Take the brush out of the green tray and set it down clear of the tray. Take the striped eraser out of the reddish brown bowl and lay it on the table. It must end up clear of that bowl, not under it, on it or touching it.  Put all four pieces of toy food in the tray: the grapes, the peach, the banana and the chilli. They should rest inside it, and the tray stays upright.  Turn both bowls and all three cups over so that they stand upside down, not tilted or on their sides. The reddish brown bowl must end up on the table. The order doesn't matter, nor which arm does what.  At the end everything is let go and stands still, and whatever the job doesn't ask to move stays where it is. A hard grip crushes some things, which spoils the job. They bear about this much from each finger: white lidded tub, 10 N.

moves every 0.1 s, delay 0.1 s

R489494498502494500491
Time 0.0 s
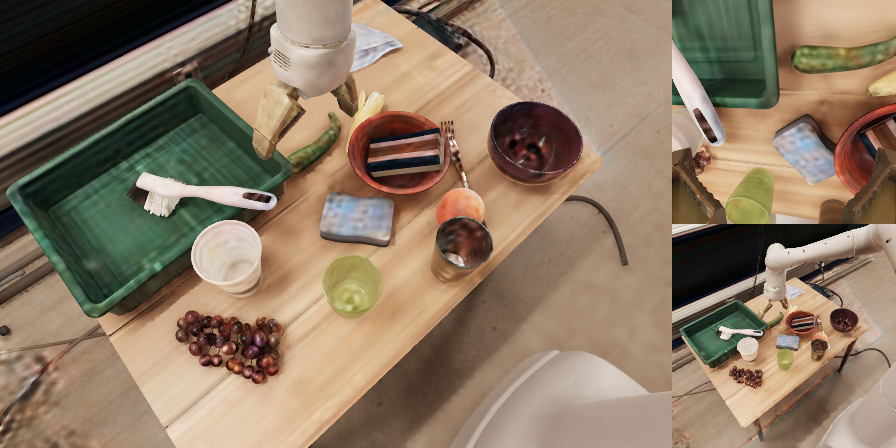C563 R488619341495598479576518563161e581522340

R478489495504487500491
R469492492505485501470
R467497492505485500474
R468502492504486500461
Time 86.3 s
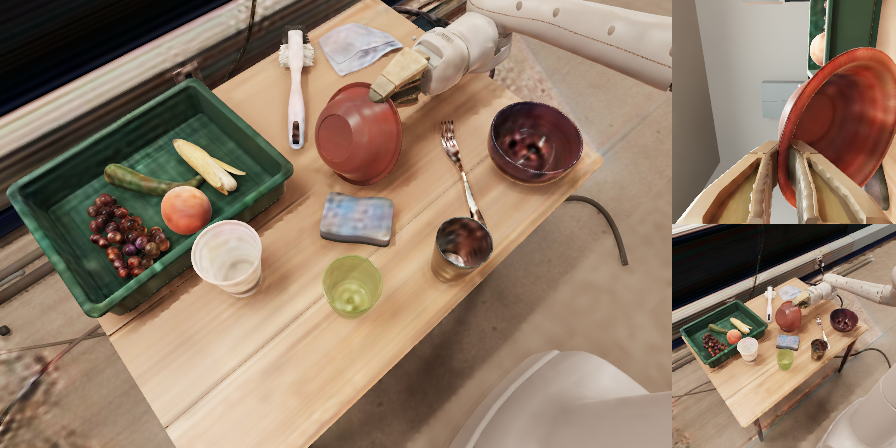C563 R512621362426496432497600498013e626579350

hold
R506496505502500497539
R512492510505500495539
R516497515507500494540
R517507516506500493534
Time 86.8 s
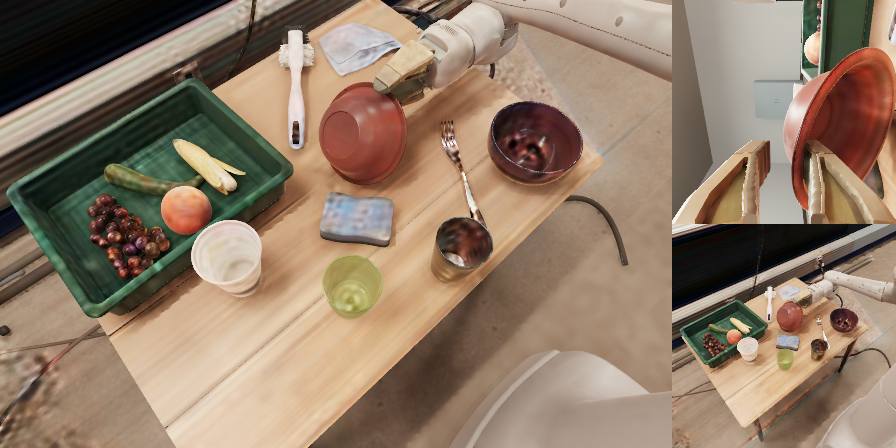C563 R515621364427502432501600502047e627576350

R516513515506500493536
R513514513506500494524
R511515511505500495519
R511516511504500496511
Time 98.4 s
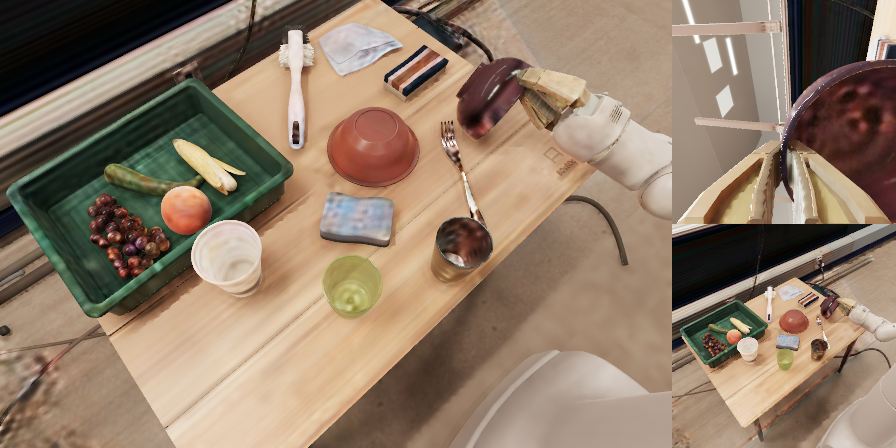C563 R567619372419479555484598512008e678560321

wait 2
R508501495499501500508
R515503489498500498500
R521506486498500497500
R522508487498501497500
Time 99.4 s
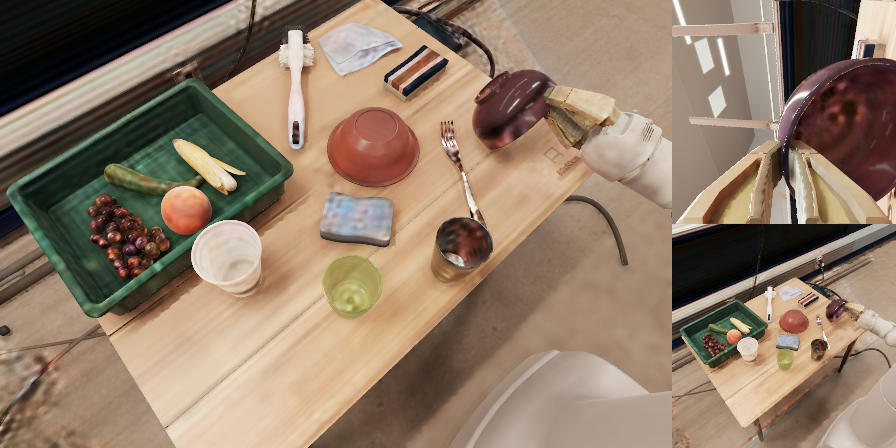C563 R577623364419485556488599509017e684555313

R522509487492500489540
R521507489491501487540
R518510490492501488540
R516512491494500490529
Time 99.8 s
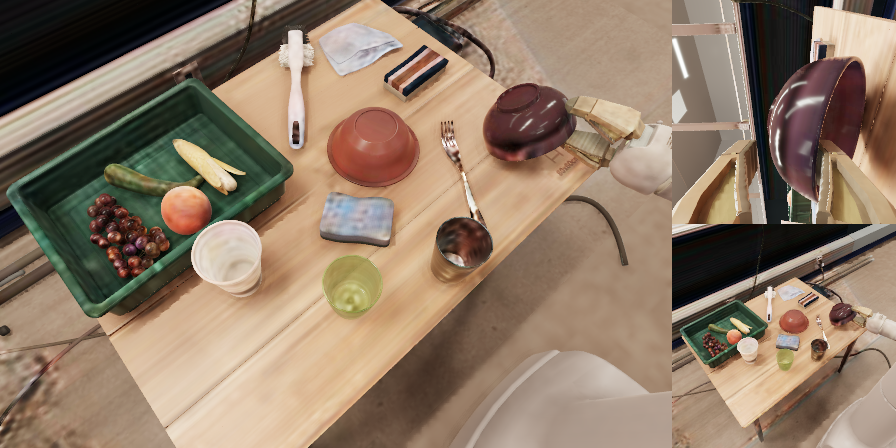C563 R585628359418506557505600496071e687545307

R514517492495500493522
R513518493496501494512e505498492
R517512489497501496505e508498487
R520504487
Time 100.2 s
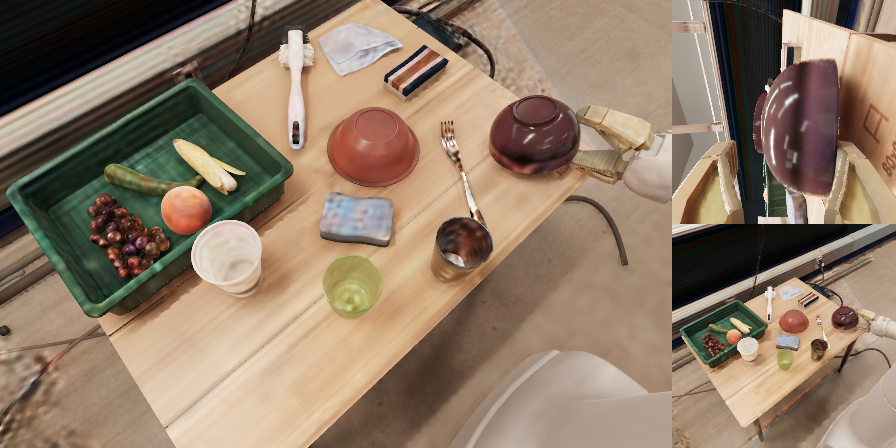C563 R590634355419518556515598490099e687540304

R520501488
R511499494
R509500495
R510500494
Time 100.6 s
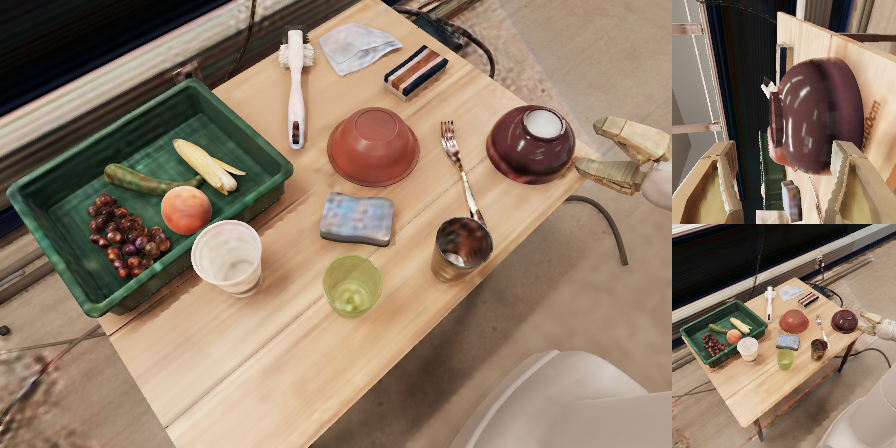C563 R595635352419519556515598489099e690539300

R511500494
R509499495
R508499496
R507500497
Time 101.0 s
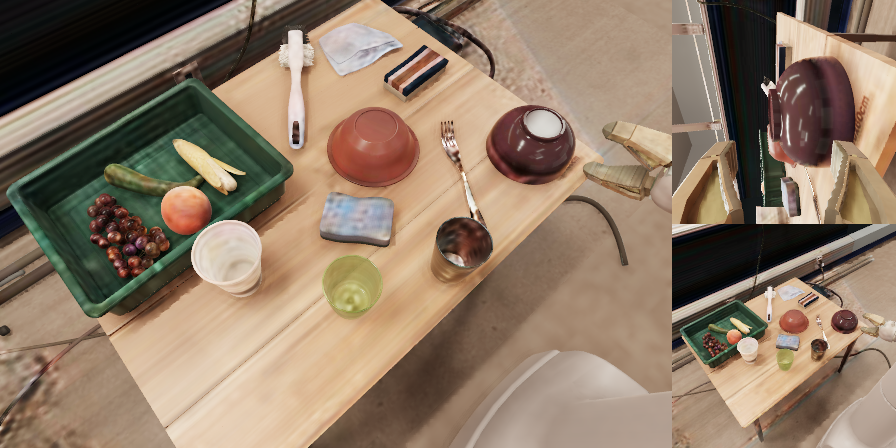C563 R598635349419519556515598489099e691538298

R506500497
R506500496
R507499496
R505499498
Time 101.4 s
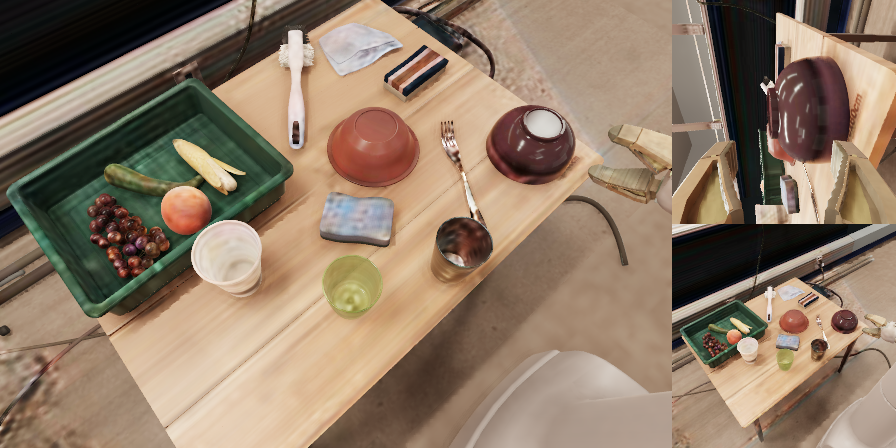C563 R600636348419519556515598489099e691537297

R503499499
R502500500
R502500500
R502499500
R502499500
R502499500
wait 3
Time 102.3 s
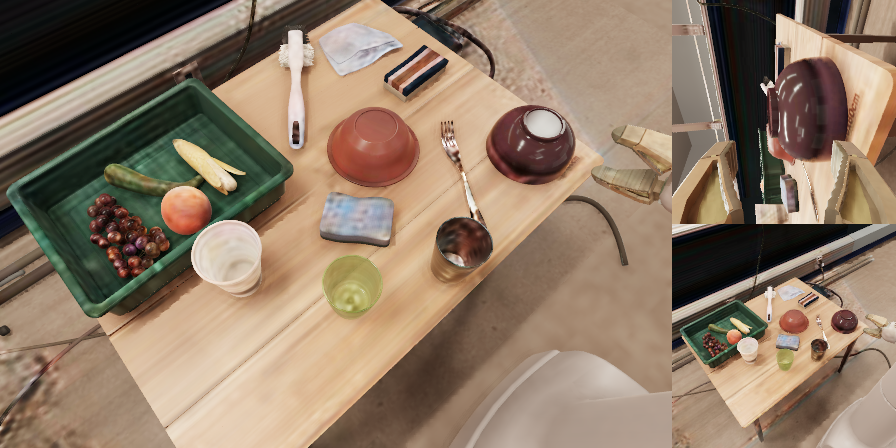C563 R601635348419519556515598489099e691537296

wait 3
R502497491508497498500
R503494482515495496500
R496497479516495496500
R487497479516495496500
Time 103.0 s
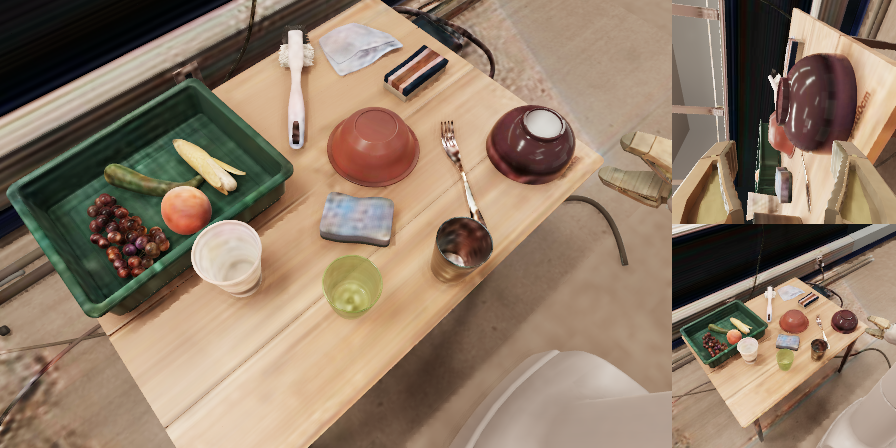C563 R601633343417514554520598505099e693538295

R480497480516495496500
R480497481516495497500
R479499481516494497500
R479500481516494496500
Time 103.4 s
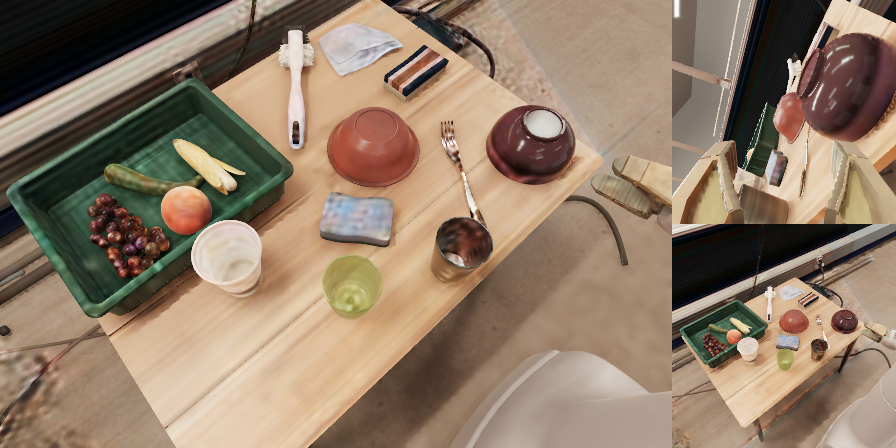C563 R595632335414506550524592532099e696546293

R478500482516494496500
R478500482516495496500
R478501483516495496500
R478501482516494497500
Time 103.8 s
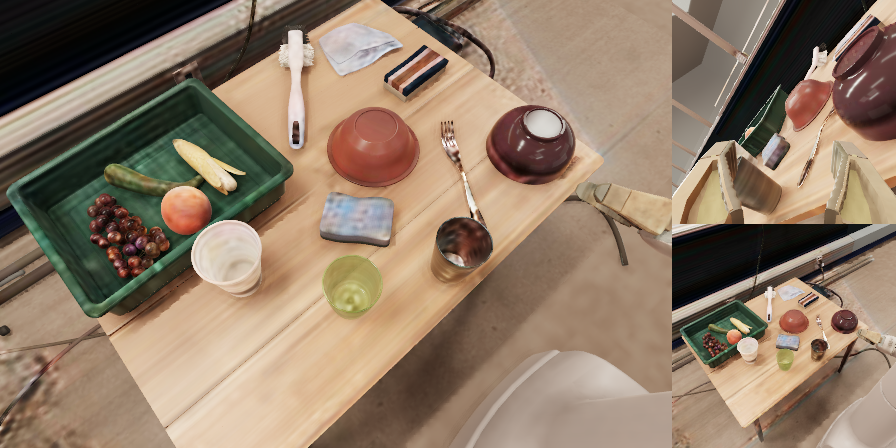C563 R586632327410500543527578556099e697554294

R477502483516494497500
R477503483516494496500e501524502
R477503483516494496500e501523502
R478503485516495496500
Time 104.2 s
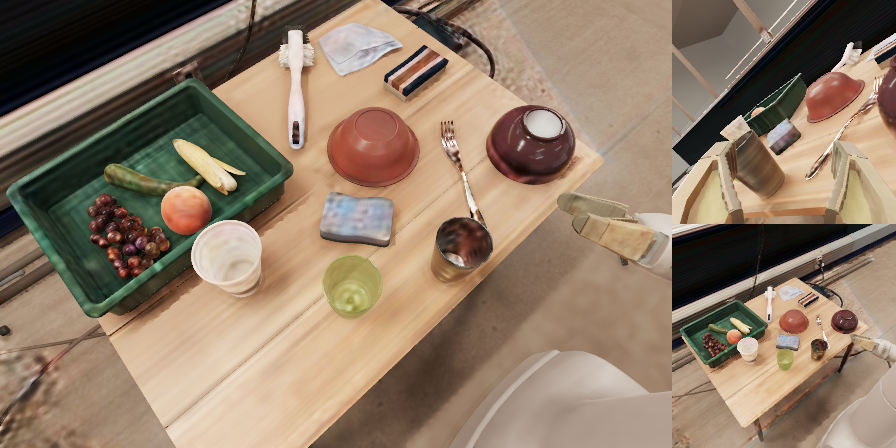C563 R577632319406495534525560576099e698563295

R477504485516495496500
R477504484516494496500
R477505484516494496500
R477506485516494496500
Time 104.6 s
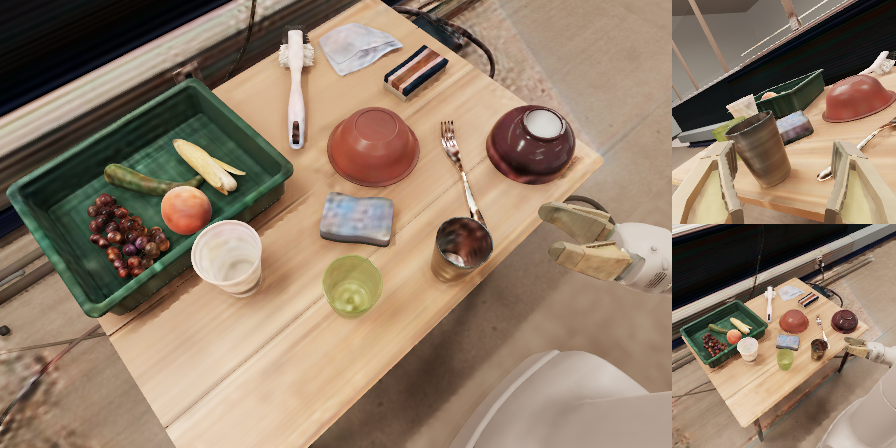C563 R569634313403494525521537590099e697570297

R485503491509497499500
R487504493508497499500
R485506492511496497500
R484505492510496498500
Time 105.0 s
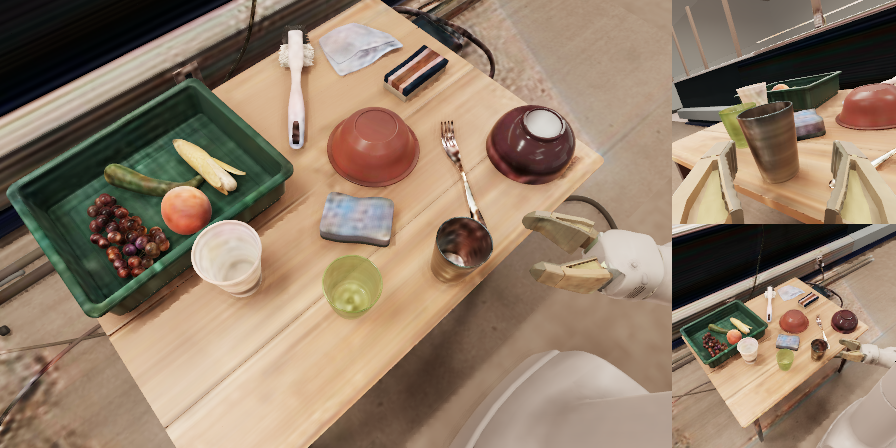C563 R563636308402494519517520597099e696576299

R490503495505498499500
R492504497504498499500
R491504498505498499500
R491504499505498499500
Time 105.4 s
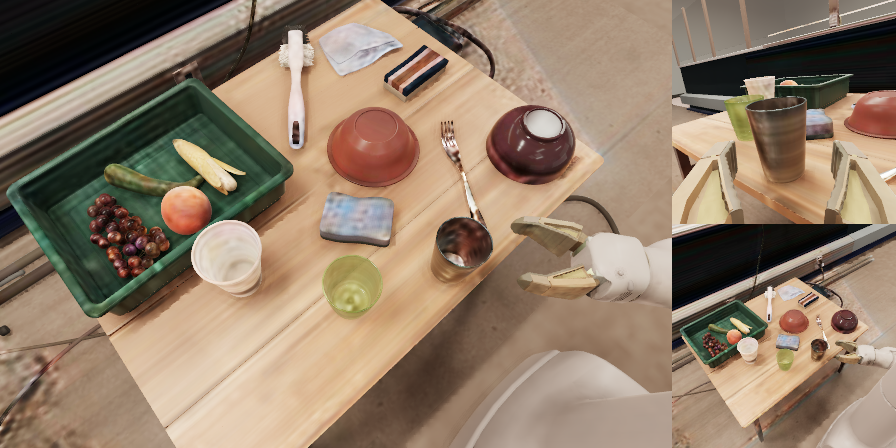C563 R560638306401495515514510599099e695579301

R492503499504498499500
R493503499503499499500
R493502499503499499500
R494502499504499499500
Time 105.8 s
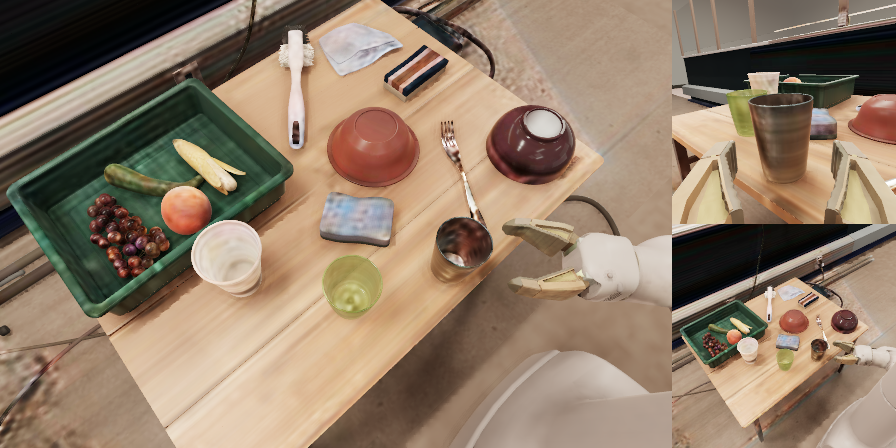C563 R557639306401496512512504599099e693580303

R494503499504498500500
R495502499
R497502499
hold
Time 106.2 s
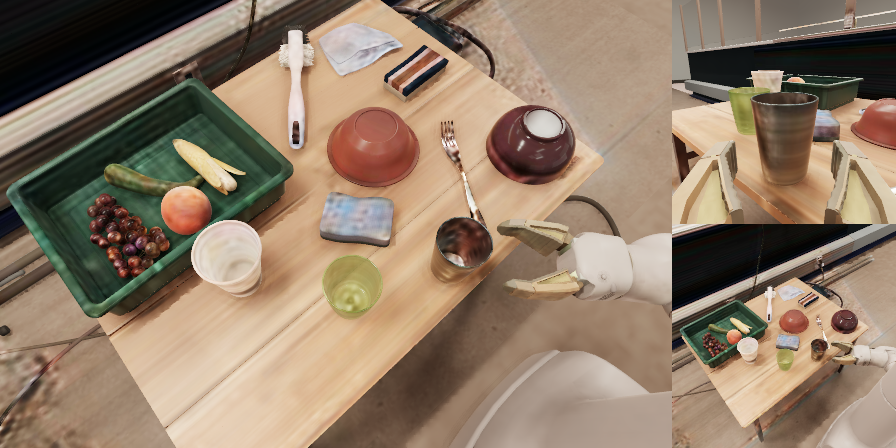C563 R556640306401496511511500599099e692582304

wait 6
R489502501
R481504502
R479503502
R488501501
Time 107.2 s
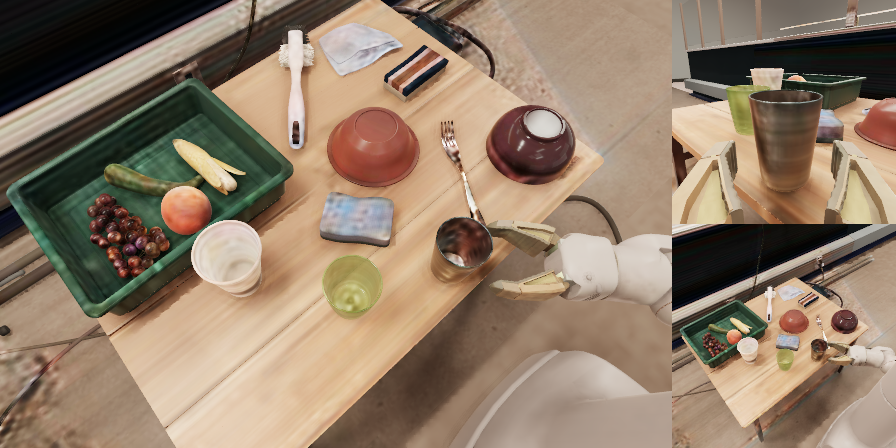C563 R551641306401496510510499599099e691586305

R491501501
R490502501
R489501501
R491501501
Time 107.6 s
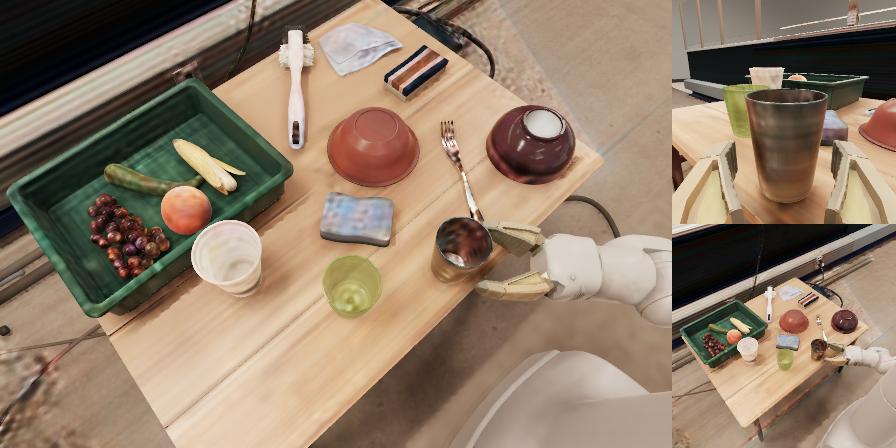C563 R546642306401496510510499599099e689591306

R493501501
R494501501
R494500501
R494500501
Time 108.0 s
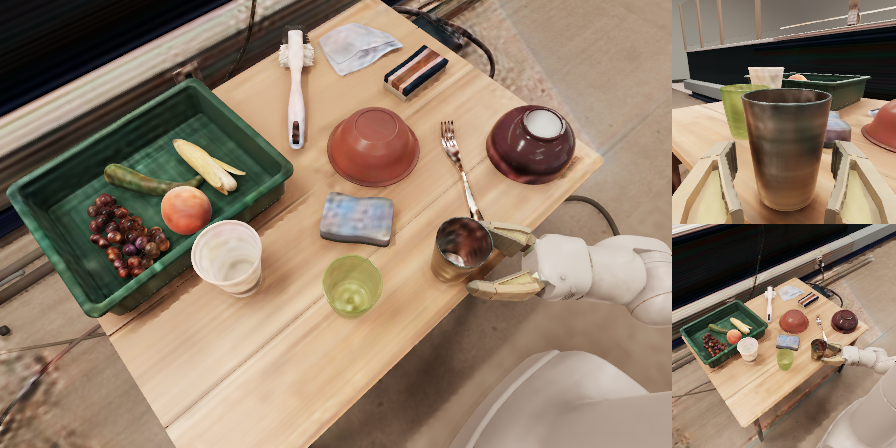C563 R544643307401496510510500599099e688594306

R495500501
R497501501500501500460
R498500500500501499460
R500500501499500500460
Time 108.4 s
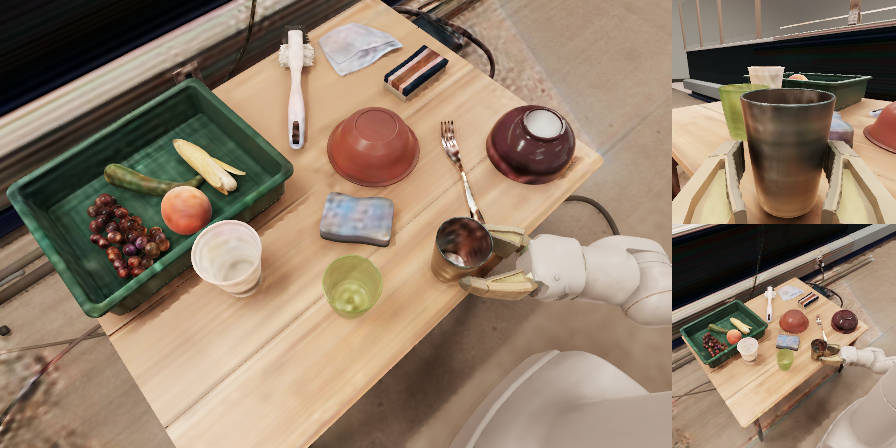C563 R542643307401496511511499599077e688596306

R501499500499500500460
R500500500500500500460
R500499501500500500460
hold
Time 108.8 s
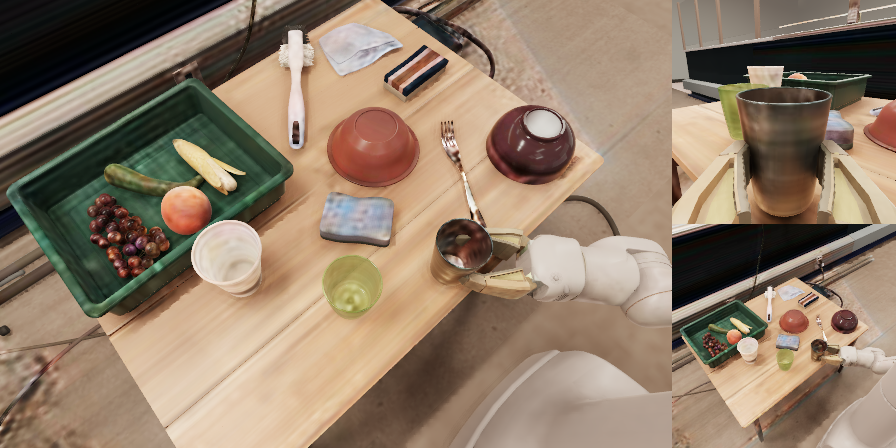C563 R542643307401496511511500599068e688596306

hold
R500491502499500499490
R500482502498500499490
R500472510495500498490
R500470517492500496490
R499476523493501497490
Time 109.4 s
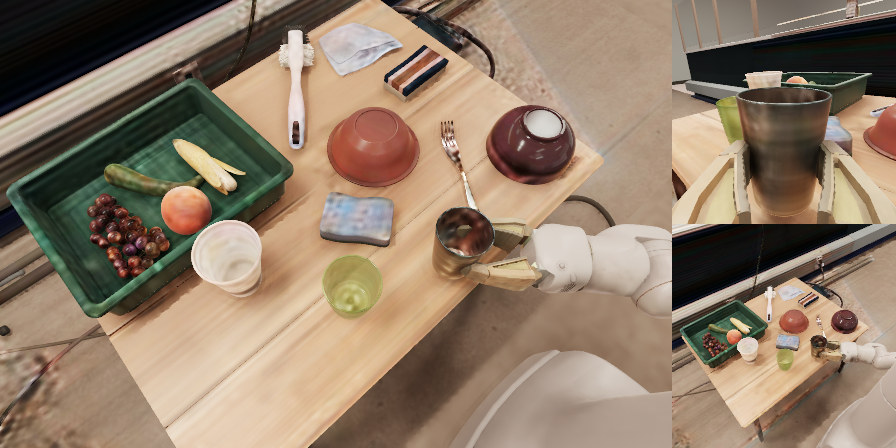C563 R541636309401500510510507599068e689590305

R498486525494501497490
R498495516473500501490
R499497506454501505490
R499500498449500505490
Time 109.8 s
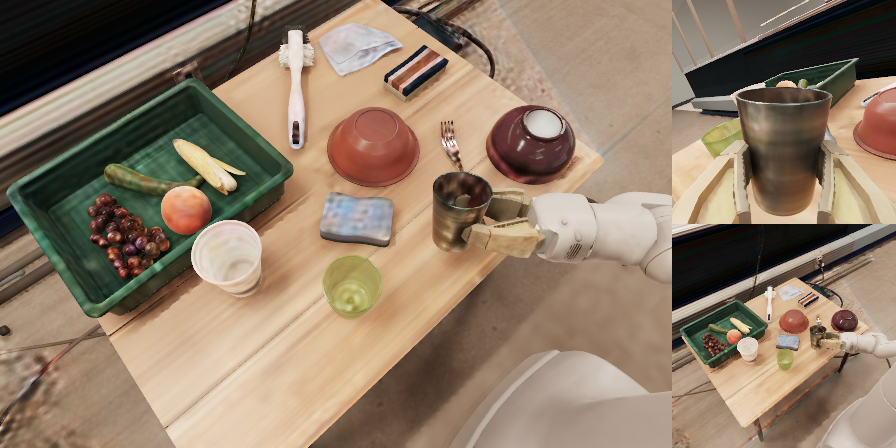C563 R541631317401504511512539591068e687580309

R500499498448500506490
R499500498449500505490
R499500497449500505490
R499499498449500506490
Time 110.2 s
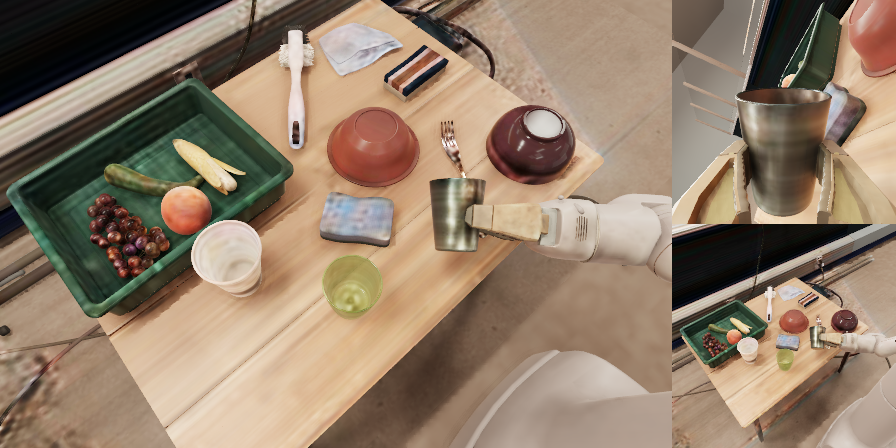C563 R541630317401504510507594534068e680569318

R499500498449500506490
R499500498449500505490
R499499498449500505490
R499499499449500506490
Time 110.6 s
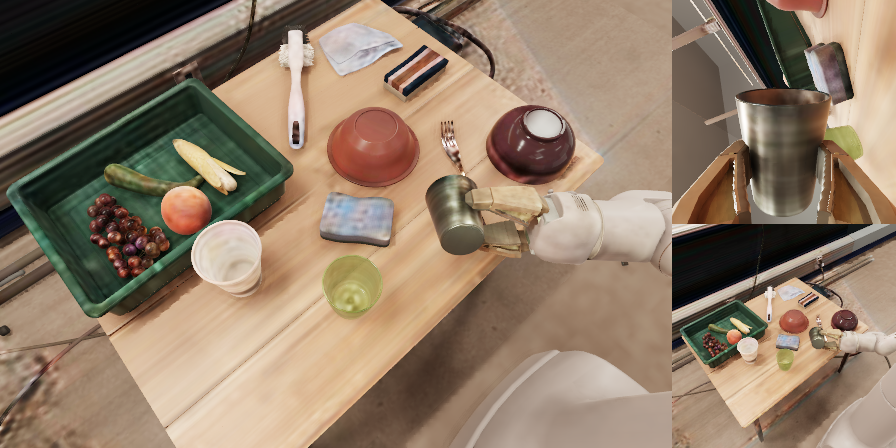C563 R541630317400503509499589455068e672560326

R499500499449501506490
R499500499449501505490e485487510
R500499499449500506490
R499502510469500502490
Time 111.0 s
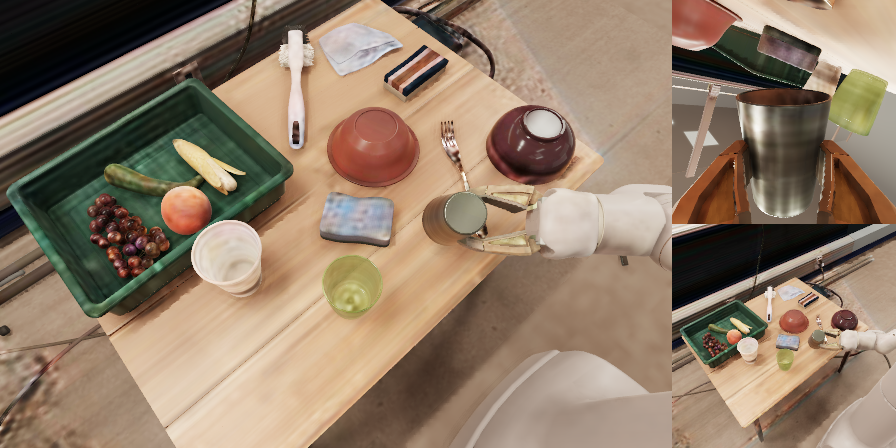C563 R541630318400501509492528404068e665554331

R496505520488500497490
R497502515496500498490
R498507510497500498490
R499512510496500498490
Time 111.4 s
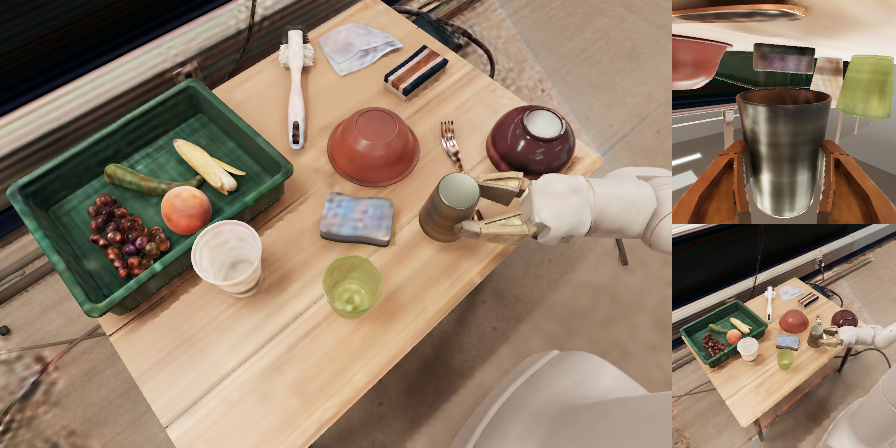C563 R540632323400505509492507401068e659549334

R498512510496500498490
R499507505
R499507502498500499490
R499509501
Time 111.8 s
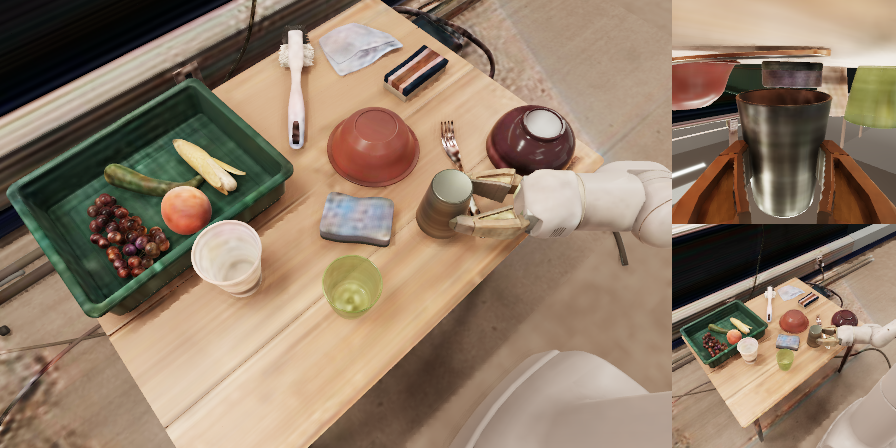C563 R539636327401507508492503400068e657550336

R499509500
R500507500499500499490
R500506500
R500506501498500500490
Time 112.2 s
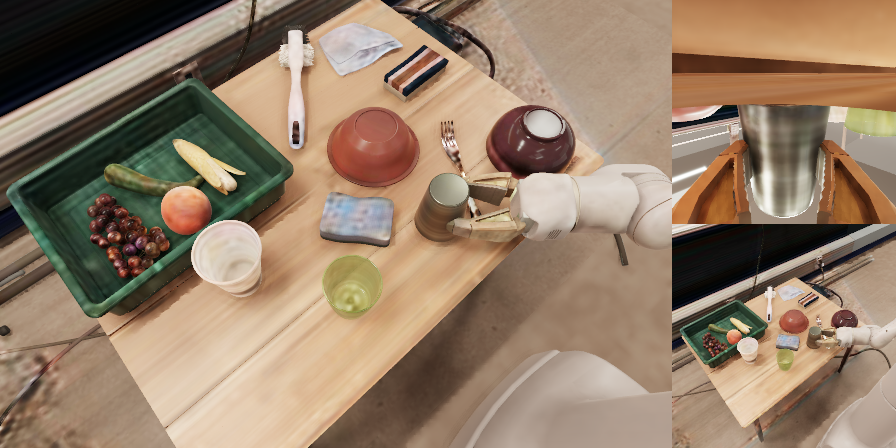C563 R539639327401509508492502400068e656552337

R500506501
R500505500
R500503500500500499527
R499502500500500499527
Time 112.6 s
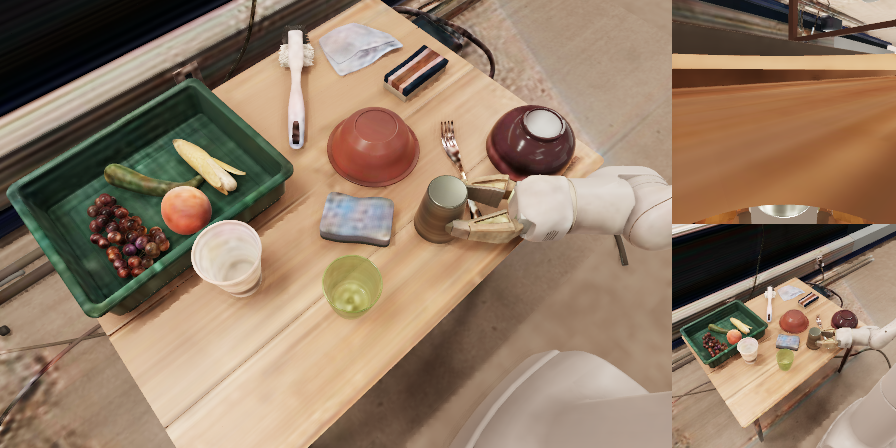C563 R539641327401509508492500400070e655553338

R499500500500500500522
R500499500500500500505
hold
hold
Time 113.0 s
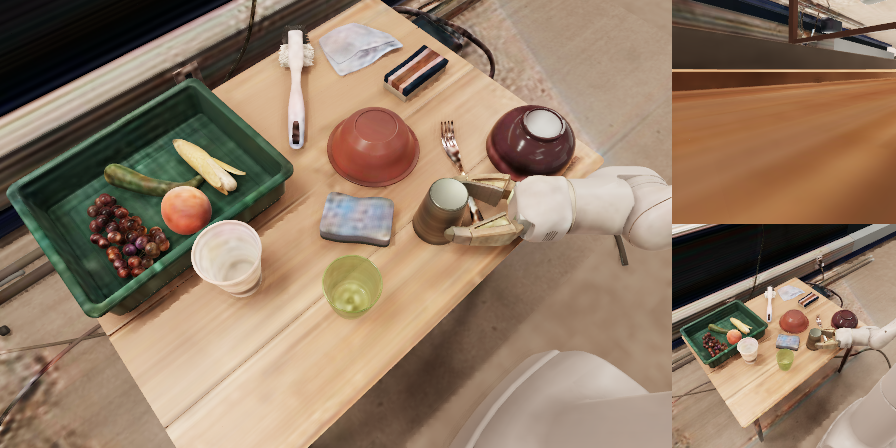C563 R539641327401509508492501400093e656552337

R512496499
R524493497
R532489497
R532486497
R517470492
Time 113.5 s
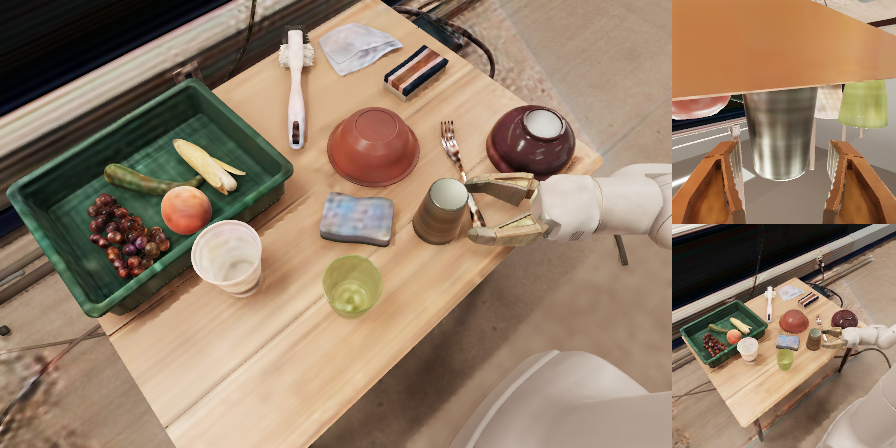C563 R548638326401509508492500400093e659546333

R501456486500500500500
R488453480501499501500
R482459478501499501500
R479470477501499501505
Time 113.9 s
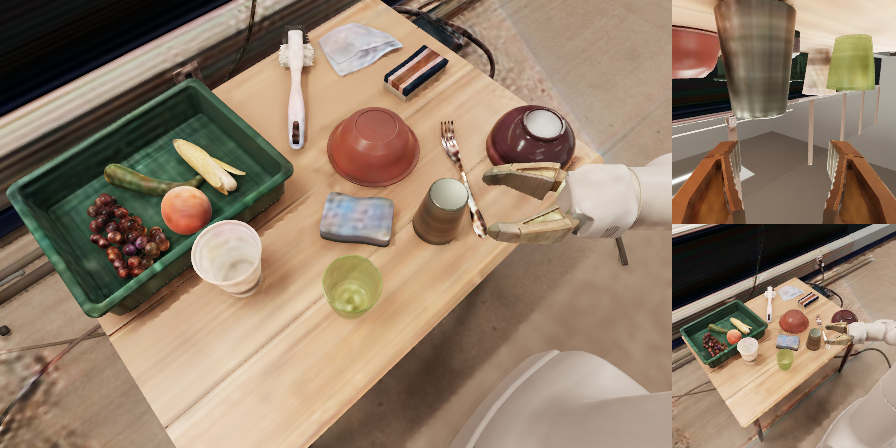C563 R547623319401509507492499400093e663535325

R478480477501499501505
R478492477500499501505
R477500477
R477508478
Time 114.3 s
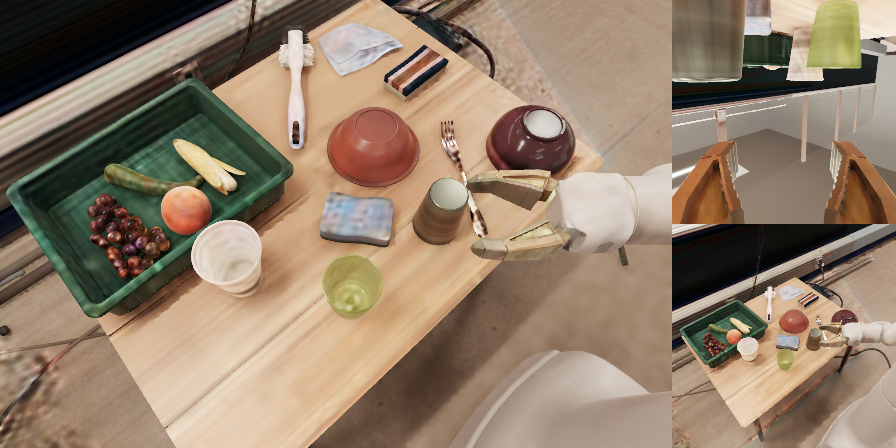C563 R538616310401508507493502400098e664537324

R478513478498498501500
R479518479498498501500
R479521482e485547523
R480524484e484549521
